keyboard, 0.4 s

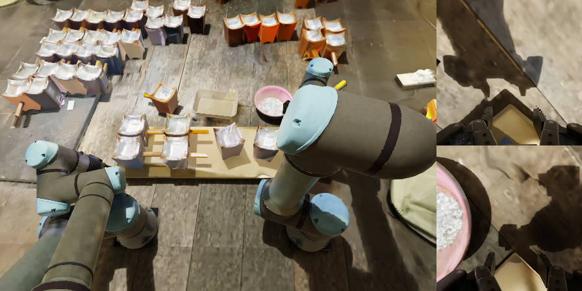R 299 877 583, -2 100 -2, 69 0 -72, 55. L -407 880 374, 23 95 22, -70 0 72, 55. Camera 937, -1 87 49, 100 1 0

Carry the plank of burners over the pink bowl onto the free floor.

R> a1 f4 x1 L> f5
